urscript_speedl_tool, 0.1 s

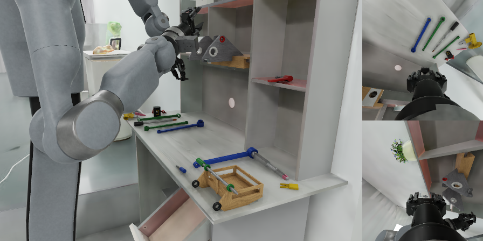R 70 -82 1013, 46 -41 79, 17 91 37, 50. L -1 176 1308, 33 79 52, -84 0 54, 34. Camera 410, 0 28 96, 100 0 0

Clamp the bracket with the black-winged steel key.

speedl(in_tool([0.106, 0.083, -0.012, 0.10, 0.28, 0.08]), a=5) # right
rq_move(131) # right
speedl(in_tool([0.019, -0.068, -0.086, 0.29, -0.04, 0.32]), a=5) # left
rq_move(255) # left
